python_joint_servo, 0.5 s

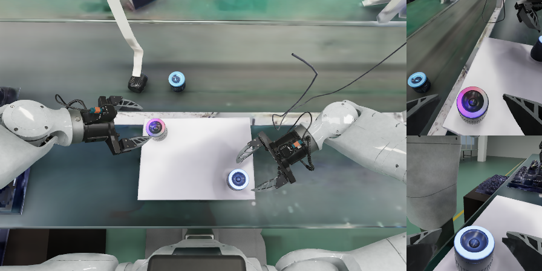R joints -133 34 103 -109 83 -38 75, 227 -128 195, -49 81 -33, 86 51 -2, 78. L joints 99 63 -73 -123 -105 -23 -42, 354 154 230, 27 -72 -64, -94 -35 -1, 78. Camera 150 -7 847, 27 0 -96, 1 -100 0
right.servo_j([-2.329, 0.594, 1.802, -1.906, 1.446, -0.667, 1.306])
right.gripper.move(0.078)
left.servo_j([1.733, 1.091, -1.275, -2.150, -1.836, -0.405, -0.725])
left.gripper.move(0.078)

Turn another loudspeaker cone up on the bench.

right.servo_j([-2.127, 0.529, 1.805, -1.808, 1.597, -0.513, 1.562])
right.gripper.move(0.079)
left.gripper.move(0.079)
